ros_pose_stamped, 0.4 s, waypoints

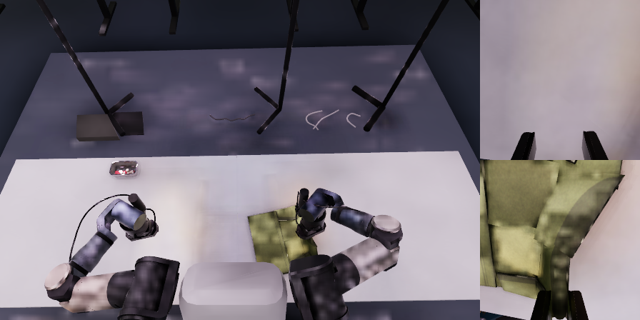R 261 -312 92, -17 -7 -98, 39 -92 0, 12. L 254 376 139, 0 0 -100, 21 -98 0, 39. Camera -122 -25 1336, 53 1 -85, -1 -100 -1
right_pose: {position: {x: 0.2610, y: -0.3118, z: 0.0917}, orientation: {x: 0.976, y: 0.196, z: -0.092, w: 0.017}}
right_gripper: {position: 0.0116}
left_pose: {position: {x: 0.2544, y: 0.3763, z: 0.1391}, orientation: {x: 0.994, y: 0.105, z: 0.001, w: 0.001}}
left_gripper: {position: 0.0390}

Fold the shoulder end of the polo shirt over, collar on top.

right_pose: {position: {x: 0.2515, y: -0.2419, z: 0.1451}, orientation: {x: 0.981, y: 0.126, z: -0.132, w: 0.061}}
right_gripper: {position: 0.0000}
left_pose: {position: {x: 0.2541, y: 0.3763, z: 0.1384}, orientation: {x: 0.994, y: 0.108, z: 0.000, w: 0.003}}
left_gripper: {position: 0.0383}
